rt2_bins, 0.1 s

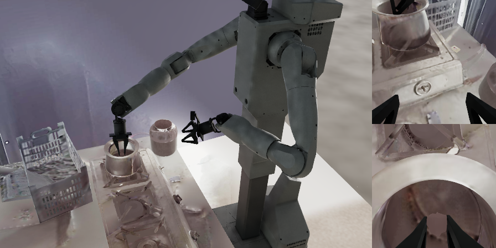R 743 23 269, 9 45 -89, 99 -10 4, 22. L 434 15 292, 85 -31 -42, -34 -94 0, 74. Base. Head 0 54. Camera 891 1452 1393, -26 -78 -56, -95 31 0

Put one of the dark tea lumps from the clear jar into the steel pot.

0 129 130 124 128 128 128 206 128 128 128 128 128 128 45 128 128 128 128 128
